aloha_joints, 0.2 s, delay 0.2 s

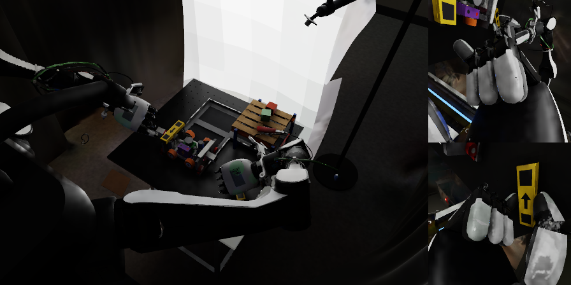R joints -35 -63 88 -110 92 -51, 348 -195 23, -1 -1 -100, 68 -73 0, 24, tips 37 95 69, 38 46 74, 23 74 6, 39 72 -7, 54 70 -19. L joints 37 -36 44 73 -49 42, 324 117 113, -10 -17 -98, -2 -98 18, 32, tips 35 -103 74, 36 -45 77, 19 -74 13, 34 -73 -1, 49 -73 -14. Camera -164 -429 899, 55 34 -77, 53 -85 0
[0.641, -0.625, 0.767, 1.269, -0.861, 0.734, 0.33, 0.035, -0.103, 0.074, 0.036, -0.045, 0.077, 0.019, -0.074, 0.013, 0.034, -0.073, -0.001, 0.049, -0.073, -0.014, -0.611, -1.099, 1.537, -1.921, 1.608, -0.890, 0.25, 0.037, 0.095, 0.069, 0.038, 0.046, 0.074, 0.023, 0.074, 0.006, 0.039, 0.072, -0.007, 0.054, 0.070, -0.019]

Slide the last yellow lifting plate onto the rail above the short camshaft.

[0.641, -0.625, 0.767, 1.269, -0.861, 0.734, 0.39, 0.035, -0.102, 0.074, 0.036, -0.046, 0.077, 0.019, -0.074, 0.013, 0.034, -0.073, -0.001, 0.048, -0.073, -0.014, -0.583, -1.074, 1.525, -1.924, 1.630, -0.877, 0.00, 0.037, 0.095, 0.069, 0.038, 0.046, 0.074, 0.023, 0.074, 0.006, 0.039, 0.072, -0.007, 0.054, 0.070, -0.019]
